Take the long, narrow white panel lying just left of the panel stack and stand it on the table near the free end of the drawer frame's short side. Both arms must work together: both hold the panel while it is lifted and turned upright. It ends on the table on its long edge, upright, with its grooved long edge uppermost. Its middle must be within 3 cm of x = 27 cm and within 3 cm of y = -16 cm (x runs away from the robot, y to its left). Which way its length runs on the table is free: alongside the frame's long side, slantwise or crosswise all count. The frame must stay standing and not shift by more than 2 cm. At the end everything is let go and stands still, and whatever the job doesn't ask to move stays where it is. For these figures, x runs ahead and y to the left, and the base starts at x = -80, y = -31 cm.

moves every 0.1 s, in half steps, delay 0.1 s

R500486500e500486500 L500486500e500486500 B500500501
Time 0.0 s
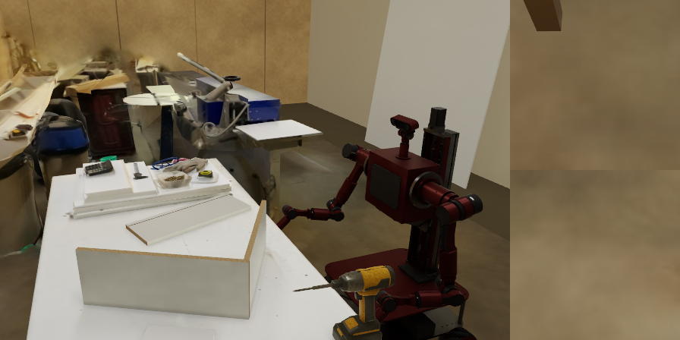C520 R497834807429565473467503594092e620798858 L586850618432569474466502594092e712800659 E500517

R500474504e500472504 L502474501e502472501
R500466504e500464504 L502466501e502464501
R501466503e499464502 L503466499e502464501
R500464500e500464500 L501466498e500464500
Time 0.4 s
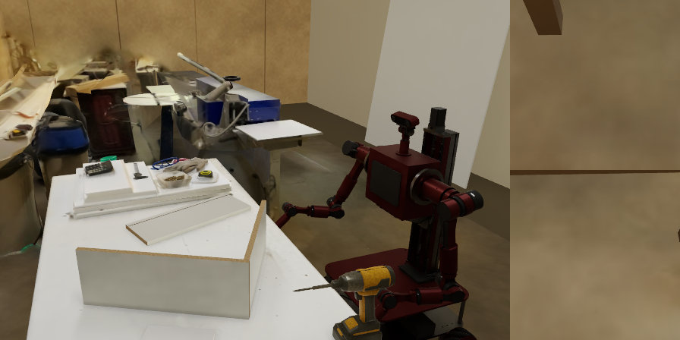C520 R497828807429565473467503594092e620793858 L586844618432569474466502594092e712795659 E500517

R500464500e500464500 L500464500e500464500
R500464500e499464502 L502464501e502464501
R500464500e499464502 L503466499e502464501
R500464500e500464500 L503466499e500464500
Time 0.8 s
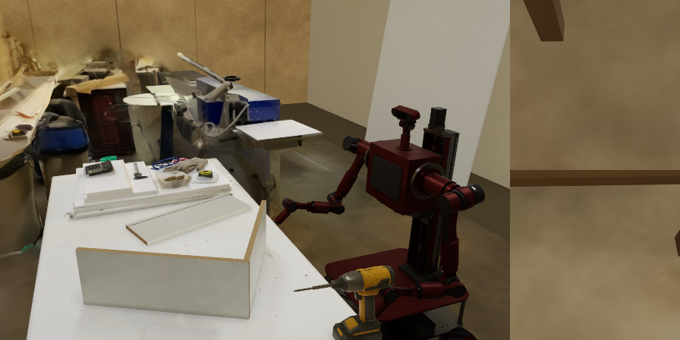C520 R497821806429565473467503594092e620786858 L586837618432569474466502594092e712789659 E500517

R500464500e500464500 L500466500e500464500
R502464501e502464501 L500466500e500464500
R500464500e500464500 L502464501e502464501
R499464502e500464500 L502464501e502464501
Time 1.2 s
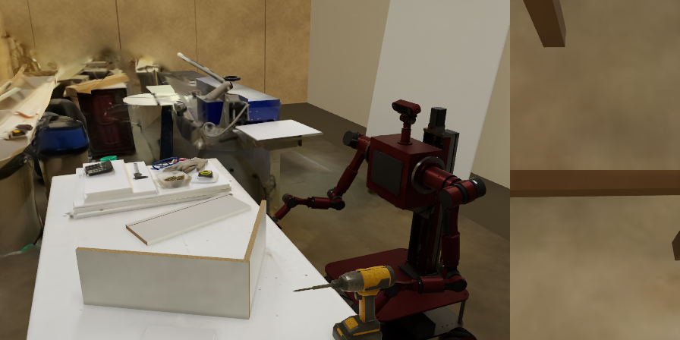C520 R497814806429565473467503594092e620779858 L586830618432569474466502594092e712781659 E500517

R500464500e500464500 L500466500e500464500
R500466500e500464500 L500466500e500464500
R500466500e500464500 L502466501e502464501
R500464500e499464502 L502466501e502464501
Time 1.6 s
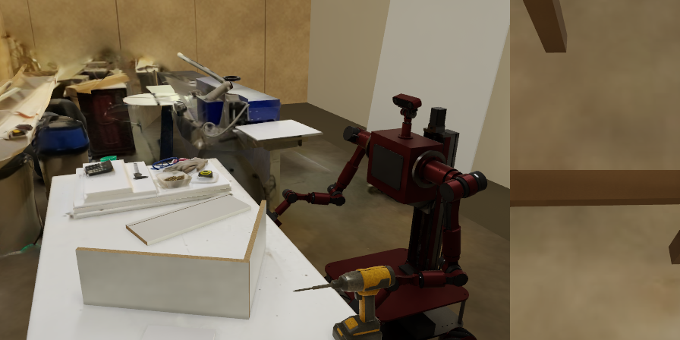C520 R497807807429565473467503594092e620772858 L586823618432569474466502594092e712774659 E500517

R502464501e499464502 L503466499e500464500
R501464503e502464501 L501464498e500464500
R500464500e500464500 L500464500e500464500
R500464500e500464500 L500464500e500464500
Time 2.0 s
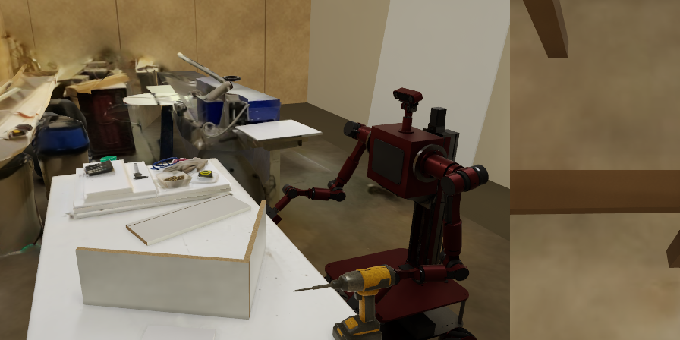C520 R497800806429565473467503594092e620765858 L586815618432569474466502594092e712767659 E500517

R499464502e500464500 L500464500e500464500
R500464500e500464500 L500464500e500464500
R500464500e500464500 L500464500e500464500
R500464500e500464500 L500464500e500464500
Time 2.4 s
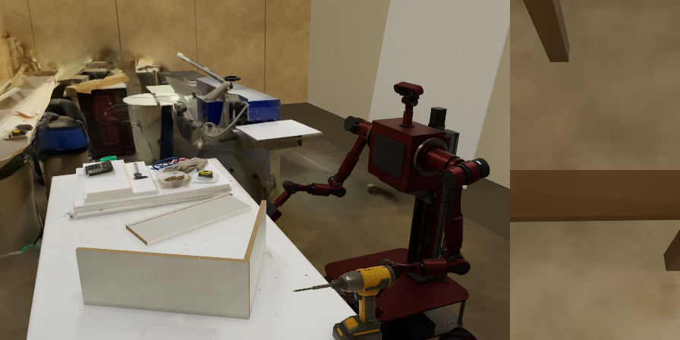C520 R497793807429565473467503594092e620758858 L586808618432569474466502594092e712760659 E500517

R500466500e499464502 L500466500e499464502
R500466500e499464502 L500466500e500464500
R500464500e500464500 L500464500e500464500
R502464501e500464500 L500462500e500464500
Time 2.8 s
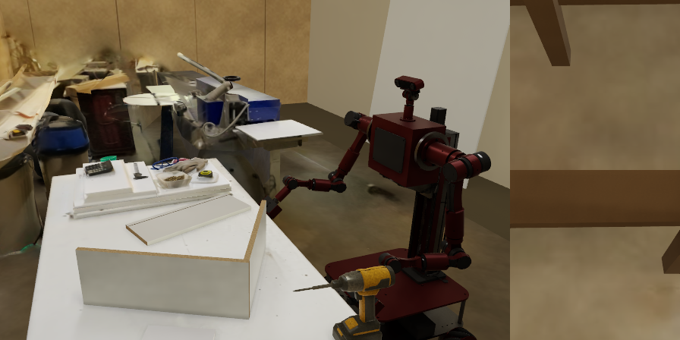C520 R497786806429565473467503594092e620751858 L586801618432569474466502594092e712753659 E500517

R502464501e500464500 L500464500e500464500
R500464500e500464500 L500464500e500464500
R499464502e500464500 L500464500e500464500
R500464500e500464500 L500464500e500464500
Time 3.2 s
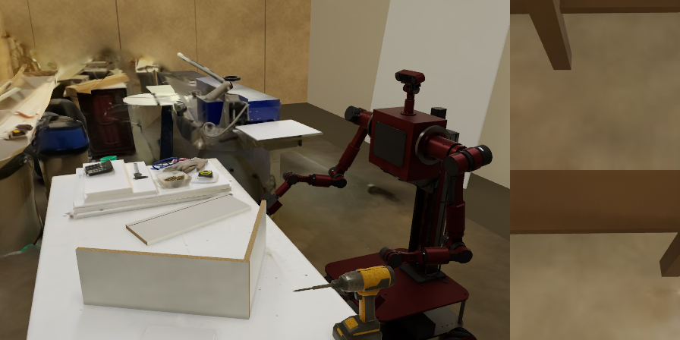C520 R497779807429565473467503594092e620744858 L586794618432569474466502594092e712746659 E500517

R500464500e499464502 L500464500e500464500
R500466500e499464502 L500464500e500464500
R500464500e500464500 L500464500e500464500
R500464500e500464500 L501464498e500464500
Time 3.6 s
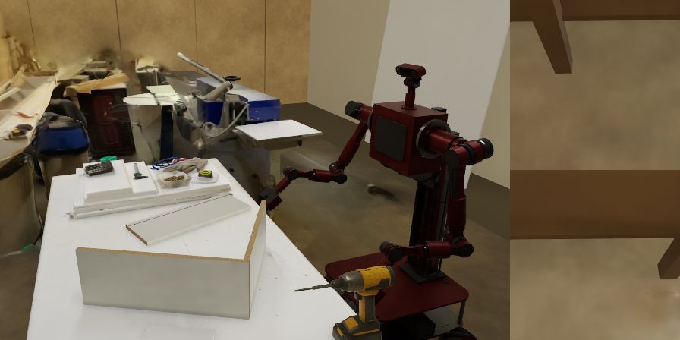C520 R497772806429565473467503594092e620737858 L586787618432569474466502594092e712739659 E500517

R500464500e500464500 L500464500e500464500
R500464500e500464500 L499464502e500464500
R500464500e500464500 L500464500e500464500
R500464500e500464500 L500464500e500464500
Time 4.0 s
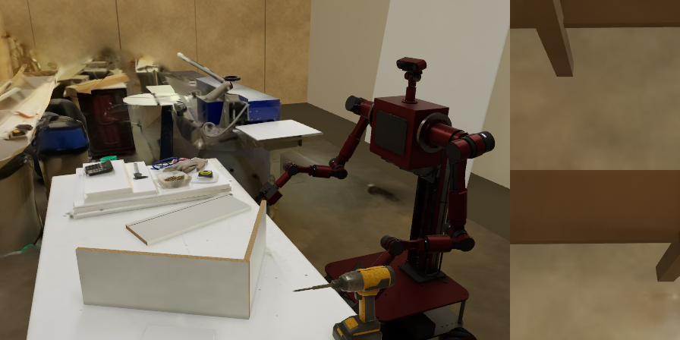C520 R497765806429565473467503594092e620730858 L586780618432569474466502594092e712733659 E500517

R501464503e502464501 L500464500e500464500
R502474501e502474501 L500474500e500474500
R500488500e500488500 L500488500e500488500
Re500494500 Le500494500
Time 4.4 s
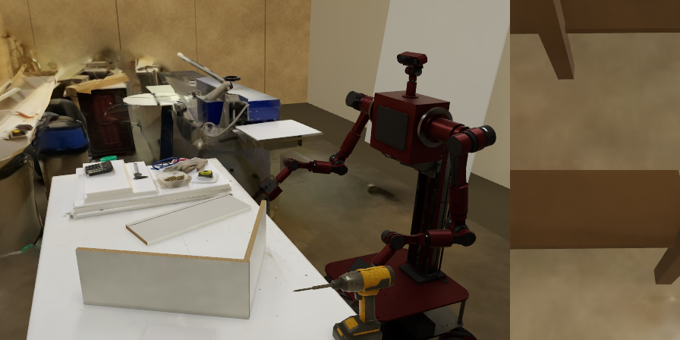C520 R497760806429565473467503594092e620726858 L586776618432569474466502594092e712728659 E500517

Re500494500 Le500494500
Re500494500 Le500494500
Re502494501 Le499494502
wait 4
R504496495500498500460 L501490498500502500460
R510492491503498499460 L501484496500502500460
R524482477505494498460 L503466486501506498460
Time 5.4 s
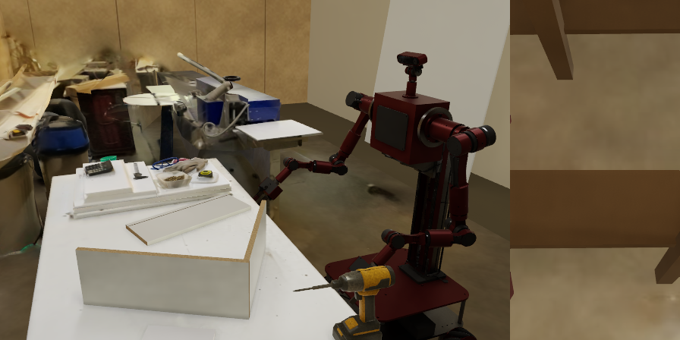C520 R498760806430566473466502594056e620726857 L587774617432569475466501594056e713728655 E500517

R532472465506490496460 L504448482501510496460
R547462449509486493462 L505424474501514496463
R559452439512484492477 L507408471501516496478
R570442426512480490500 L508388460500520494500
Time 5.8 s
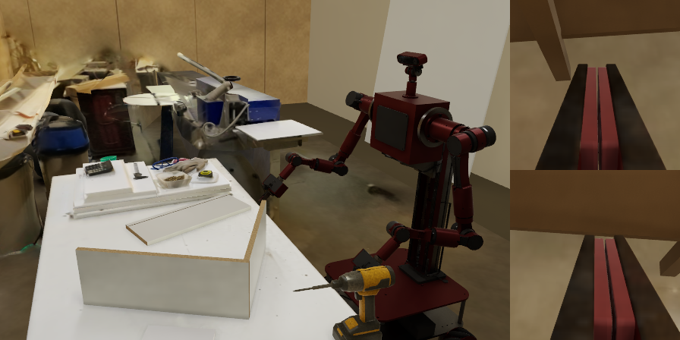C520 R508752796436571471457498590000e619726853 L588760613432571482475501597000e713723640 E500517

R577436420512476490500 L507378458500522494500
R579432414512474490500 L508370456500524494500
R581434415515474489500 L511370455502524494500
R579432414515472489500 L509368452502524494500
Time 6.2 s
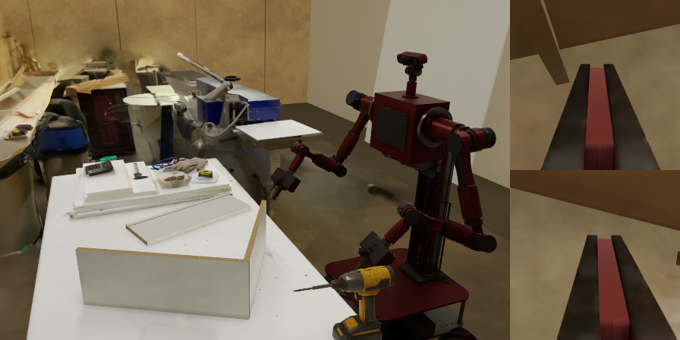C520 R525739779448579468441494580000e614723842 L590734605434575496493500600000e710710614 E500517

R580430412513470488500 L509368454500522494500
R582430413513470488500 L509366454500522494500
R582430413515470489500 L509366454502524494500
R582430413514468490500 L509366452502522494500
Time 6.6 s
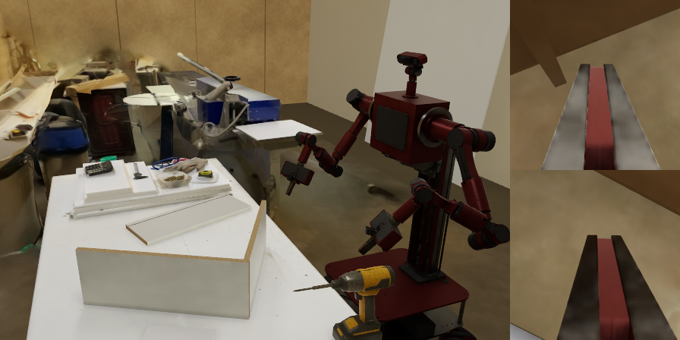C520 R543725761464587468424492564000e605717826 L593707596438578509511498599000e706689592 E500517

R582430413512468490500 L509366454502522494500
R582432413513468488500 L509366454502522494500
R582432413515466489500 L511364455502522494500
R583432416515464489500 L510366457502522494500
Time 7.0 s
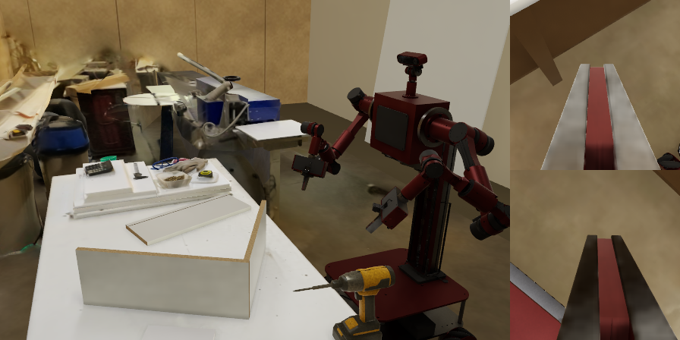C520 R560712743479593471410493543000e598704807 L595680587445581520528495596000e699665579 E500517

R583430416515464489500 L509366459502522494500
R574438423512468490500 L508378462501520496500
R567444431510470491500 L506388466501518496500
R552456447509476493500 L505412474501514496500
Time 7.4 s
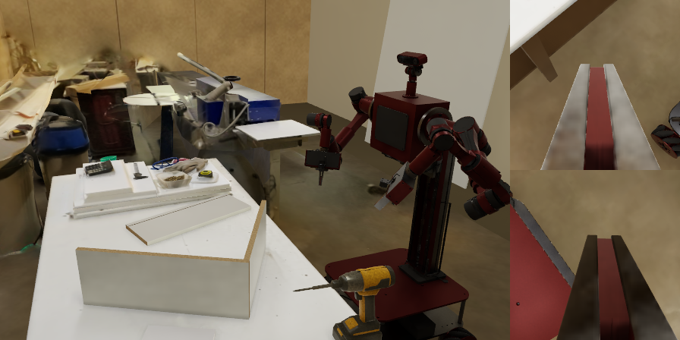C520 R576699727493597477402498519000e597690790 L598655578453583529542493591000e690646575 E500517

R541464458508482496500 L503430482501512498500
R527476474505488498500e519470467 L502456488500508500500
R515486484503492499500e519484477 L500472496
R507494492 L501488498
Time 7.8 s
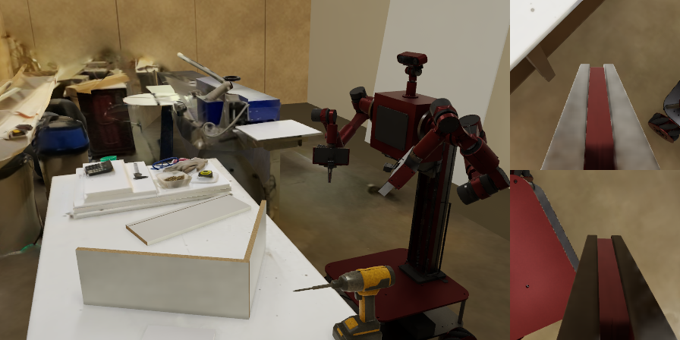C520 R583694720498598480400500509000e599683782 L598645575455583532547492588000e684636575 E500517

L500494500
Le490502503
hold
hold
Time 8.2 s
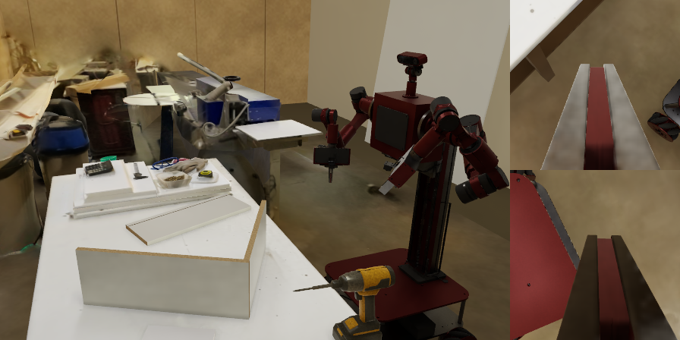C520 R583694720498598480400500509000e600682781 L598645575455583532547492588000e684636575 E502519

hold
E640640
E640640
E597597
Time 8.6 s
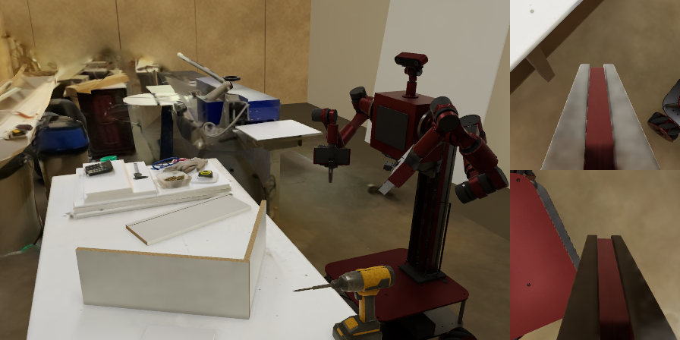C520 R583694720498598480400500509000e600682781 L598645575455583532547492588000e683636575 E513530

E529529
hold
hold
B505502496
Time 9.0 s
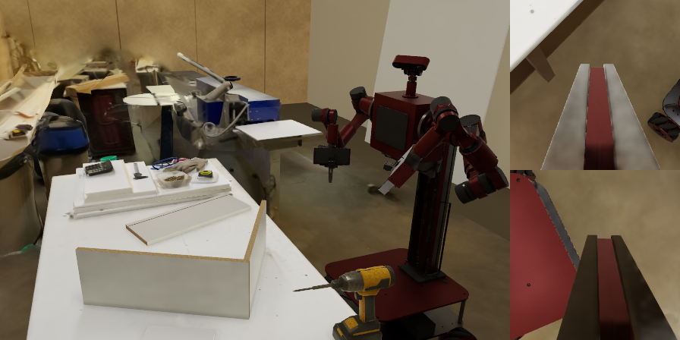C520 R583694720498598480400500509000e599682781 L598644575455583532547492588000e682636574 E528545

B509505491
B513507487
B516509486
B517510484
B517510483
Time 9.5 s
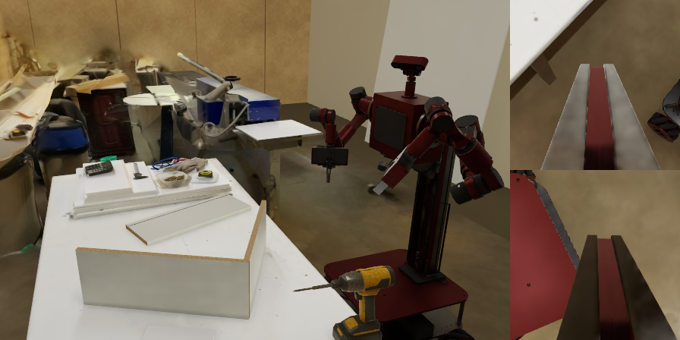C520 R579694720498598480401500511000e597682780 L592644574455583533549492587000e677636572 E528545

B517510483
B516510483
B516510483
B516510483
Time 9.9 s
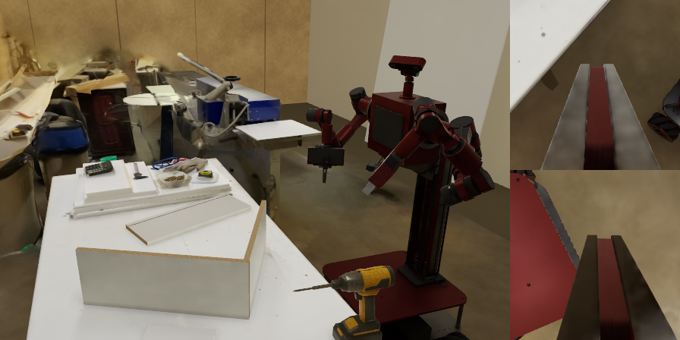C520 R575694719497598480401500514000e595682779 L583644574456583534552492585000e667636569 E528545

B517510483
B517510483
B517510483
B517510483
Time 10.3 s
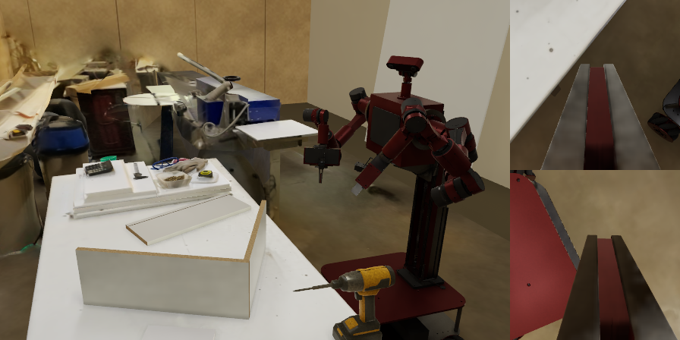C520 R570694719496598480401500517000e592682778 L574644573457583535554492584000e658636566 E528545

B516510483
B516509483
B516509482
B516509482
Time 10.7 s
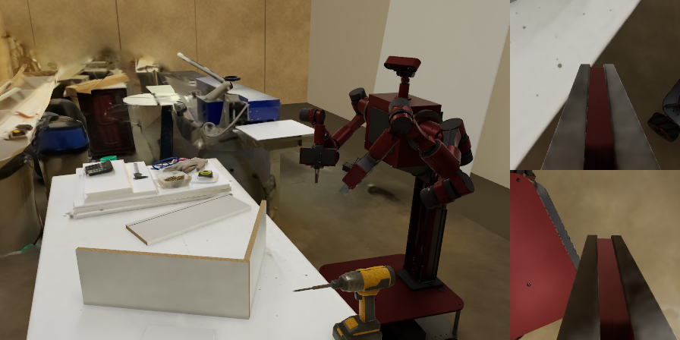C520 R566694719496598480402500520000e589682777 L565644573459583537557492582000e649636563 E528545

B517510483
B517510483
B517510483
B517510483
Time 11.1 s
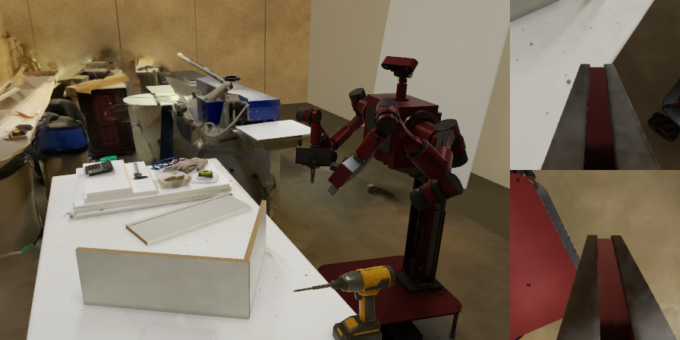C520 R561694719495598481403500523000e587682777 L555644573460583538559492580000e639636561 E528545

B516510483
B516510483
B516510483
B516510483
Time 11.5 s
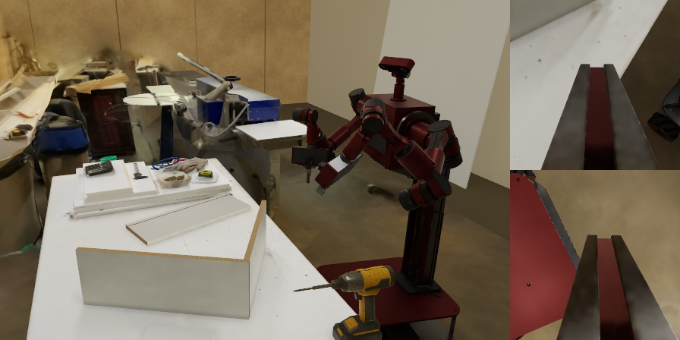C520 R557694719495598481403500526000e584682776 L546644574461583539562492578000e630636558 E528545

B516510483
B517510483
B517510482
B517510482
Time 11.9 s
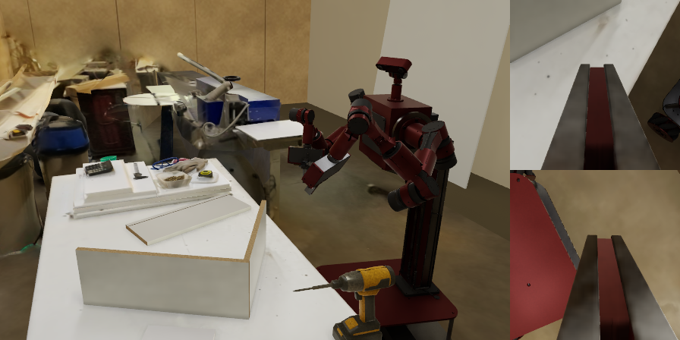C520 R552694719494598481404500529000e581682775 L537644574462583540564492576000e620636556 E528545

B516510483
B516510483
B516510483
B516510483
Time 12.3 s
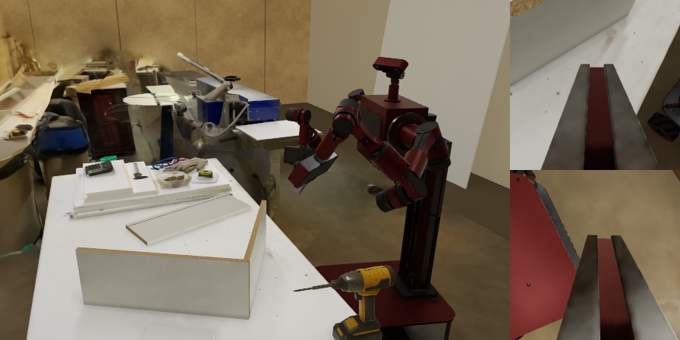C520 R548694720493598481405500532000e578682775 L528644575463583541567492574000e611636555 E528545

B517510483
B516510483
B516510483
B516510483
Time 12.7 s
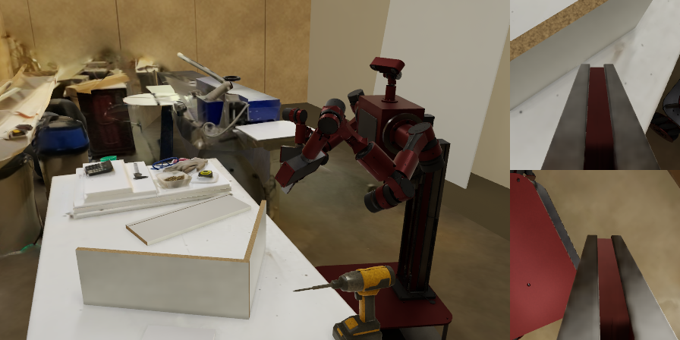C520 R543694720493598481406500535000e576682775 L519644577465583543569492572000e601636554 E528545

B516510483
B517510483
B517510482
B517510483
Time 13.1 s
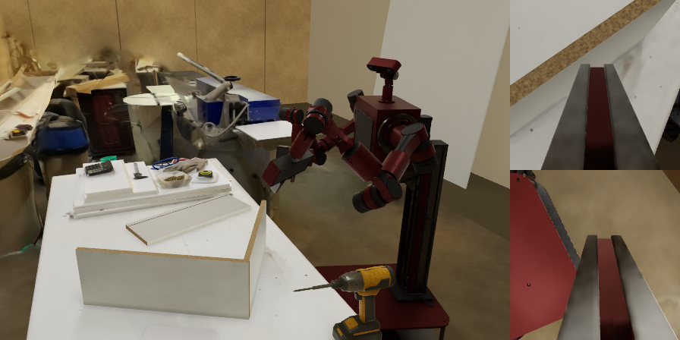C520 R539694721492598482407500538000e573682774 L510644578466583544571492570000e592636553 E528545

B516510482
B516510483
B516510483
B516510482
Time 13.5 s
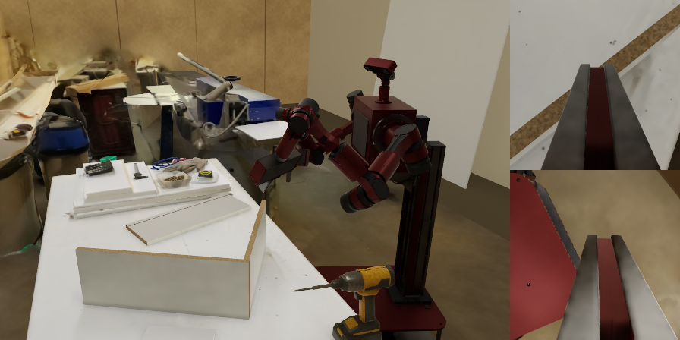C520 R534694722492598482409500541000e570682774 L501644580468583545573492568000e582636552 E528545

B516510483
B516510483
B516510483
B516510482
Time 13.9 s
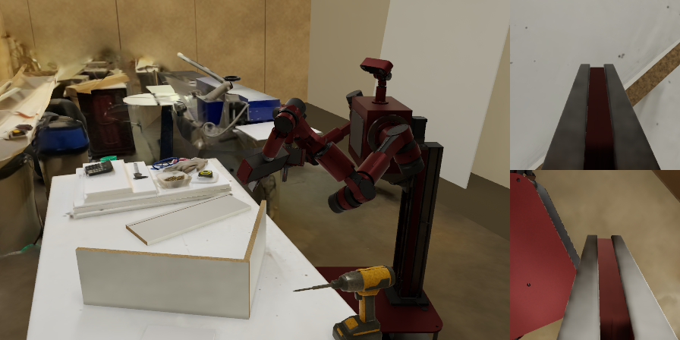C520 R530694723491598482410500543000e567682774 L493644582469583546575492565000e572636552 E528545

B516510482
B516510483
B516510483
B517510483
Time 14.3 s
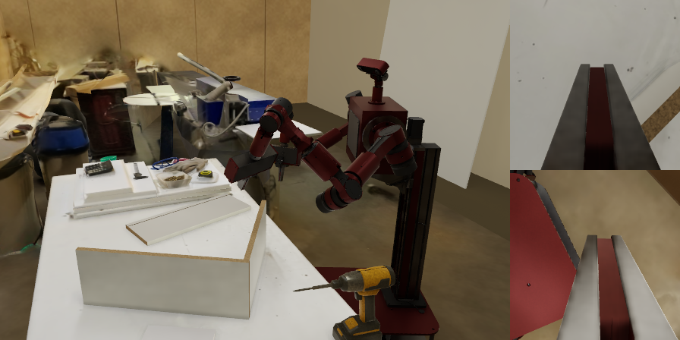C520 R525694724490598482411500546000e564682774 L484644585470583547577492563000e562636552 E528545

B517510483
B517510483
B516510483
B516510483
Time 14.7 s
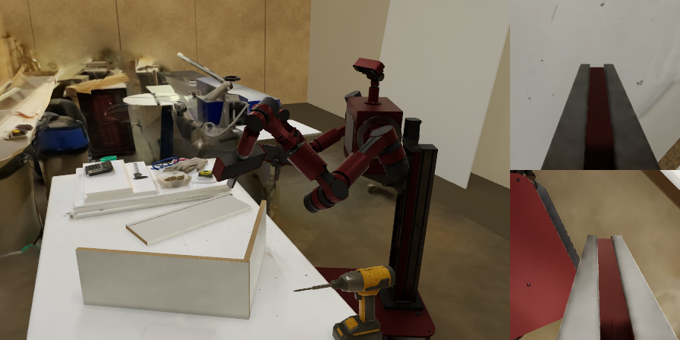C520 R521694726490598483413500549000e562682774 L475644587472583548579492560000e552636552 E528545

B516510483
B516510483
B516510483
B516510482
